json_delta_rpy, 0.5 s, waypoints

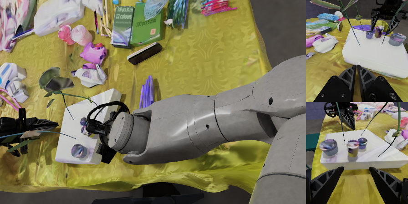R 324 172 50, 27 71 -65, 94 -35 0, 63. L 380 371 49, 19 -81 -55, -97 -23 0, 3. Camera 116 -227 704, 38 34 -86, -3 -93 -37

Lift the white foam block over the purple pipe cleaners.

{"right": {"position": {"x": -0.7, "y": -2.8, "z": -7.4}, "rotation": {"roll": 0.2, "pitch": 0.0, "yaw": 1.8}, "grip": 0.78}, "left": {"position": {"x": 1.3, "y": -3.8, "z": -3.8}, "rotation": {"roll": 0.4, "pitch": 0.3, "yaw": 0.0}, "grip": 0.02}}
